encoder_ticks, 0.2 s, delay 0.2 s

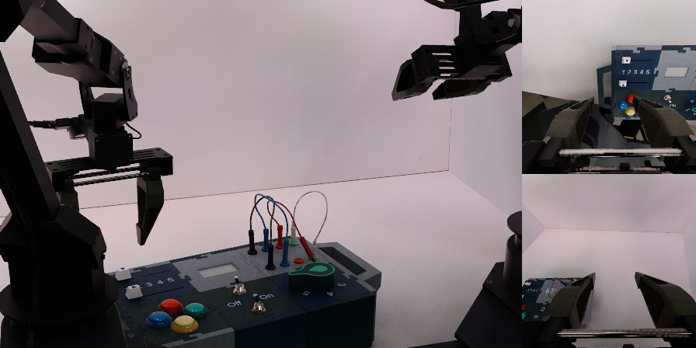R joints 12 -56 61 4 30 1, 242 -231 302, 78 25 -58, 23 -97 -11, 69. L joints -25 -28 56 1 63 -38, 154 226 173, -2 1 -100, 20 -98 -2, 69. Camera -784 314 572, 91 -27 -33, -28 -96 0
2187,1409,2739,2097,2392,2062,69,1765,1731,2686,2054,2765,1620,69

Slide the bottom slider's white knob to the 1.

2187,1409,2739,2097,2392,2062,69,1757,1721,2663,2053,2782,1615,69
